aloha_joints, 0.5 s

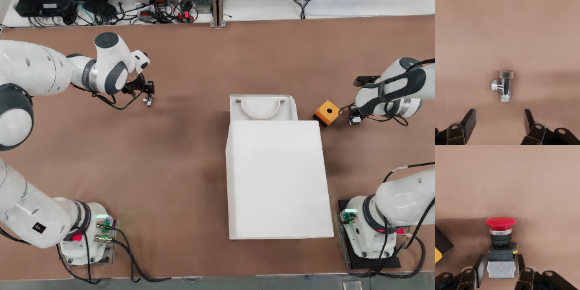R joints -2 7 -5 -155 3 163 -10, 401 -579 36, 0 0 -100, 1 -100 0, 41. L joints -33 13 11 -134 -3 152 -18, 501 337 95, 9 0 -100, -3 -100 0, 61. Camera -95 12 1038, 36 1 -93, -2 -100 -2
[-0.572, 0.223, 0.192, -2.335, -0.044, 2.644, -0.321, 0.72, -0.026, 0.129, -0.088, -2.705, 0.045, 2.843, -0.171, 0.48]

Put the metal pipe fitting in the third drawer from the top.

[-0.514, 0.463, 0.145, -2.240, -0.113, 2.796, -0.247, 0.73, -0.026, -0.059, -0.102, -2.713, -0.004, 2.664, -0.136, 0.69]
